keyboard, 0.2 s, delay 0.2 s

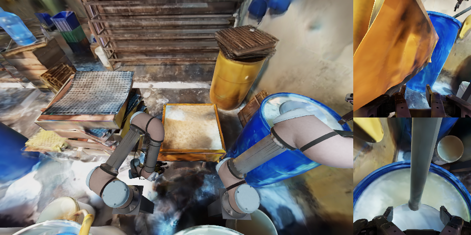R 923 611 439, 0 100 0, -97 0 -22, 88. L -119 1208 407, 93 24 29, 36 -32 -88, 40. Camera 1724, -2 78 62, 100 2 0

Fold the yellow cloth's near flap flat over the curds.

R> x47 L> d7 r6 w6 i2 q2 l3
